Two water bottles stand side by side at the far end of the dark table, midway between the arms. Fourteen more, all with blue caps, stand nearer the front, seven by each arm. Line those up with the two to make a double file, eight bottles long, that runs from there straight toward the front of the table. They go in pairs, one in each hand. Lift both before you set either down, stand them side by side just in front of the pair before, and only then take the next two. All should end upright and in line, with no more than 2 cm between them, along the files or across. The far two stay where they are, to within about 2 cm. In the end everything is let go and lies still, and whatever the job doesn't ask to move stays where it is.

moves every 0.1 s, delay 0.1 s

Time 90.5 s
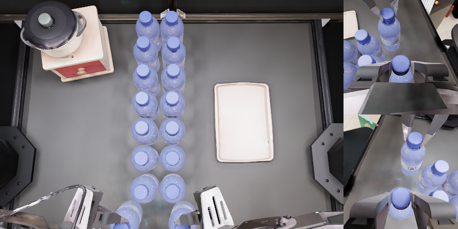C579 R503628220433573486521501402028 L478628222565574481528500596028

R490501503498500505490 L519499502498498495490
R496502502499499504490 L513500501498500495490
R497500502499499504490 L508502500499501496490
R497499501499499504490 L505504500499502497490
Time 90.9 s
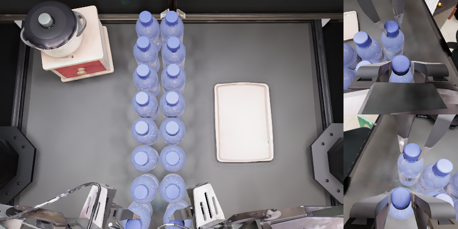C579 R501634221432572485522500402028 L483633222566572481527500596028

R497497501499499504490 L503503501499502497490
R499498501 L502500501499501497490
R500500502 L502499500
R501502502 L500502501
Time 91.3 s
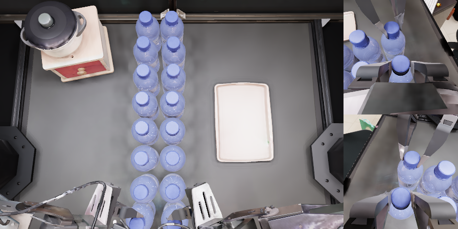C579 R500634221430570484523501403028 L484635222567571480529500596028

R501504502499499500490 L500504501500501499490
R502506502 L499506502
R502507502 L498509502500501500490
R503507502 L498508502
